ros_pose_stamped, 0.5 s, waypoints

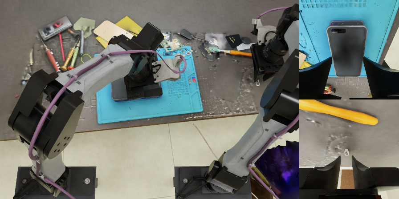R 328 -401 28, 0 1 -100, 13 -99 -1, 28. L 289 3 43, 3 -27 -96, -99 -12 0, 80. Camera -1 0 852, 29 -4 -96, 0 -100 5
right_pose: {position: {x: 0.3277, y: -0.4013, z: 0.0285}, orientation: {x: -0.998, y: -0.065, z: 0.002, w: 0.006}}
right_gripper: {position: 0.0282}
left_pose: {position: {x: 0.2888, y: 0.0030, z: 0.0431}, orientation: {x: 0.740, y: -0.659, z: 0.100, w: 0.091}}
left_gripper: {position: 0.0800}

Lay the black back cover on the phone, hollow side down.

right_pose: {position: {x: 0.3236, y: -0.4034, z: 0.0105}, orientation: {x: -0.998, y: -0.061, z: 0.003, w: 0.006}}
right_gripper: {position: 0.0274}
left_pose: {position: {x: 0.2883, y: -0.0048, z: 0.0303}, orientation: {x: 0.740, y: -0.658, z: 0.098, w: 0.099}}
left_gripper: {position: 0.0683}
